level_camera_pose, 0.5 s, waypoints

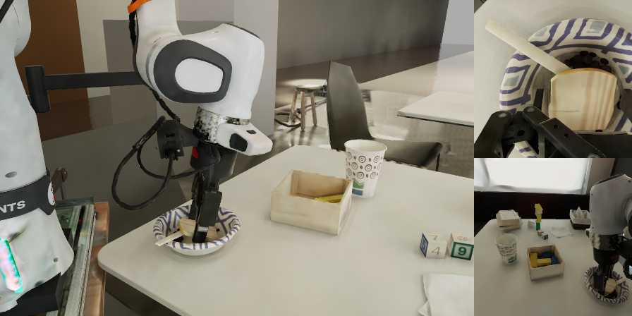R -73 353 598, -24 97 -7, -19 3 98, 79. Camera 376, 0 34 94, 100 0 0
R482588400476597493481503598079

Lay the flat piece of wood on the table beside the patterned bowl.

R482588399477597492482504598079
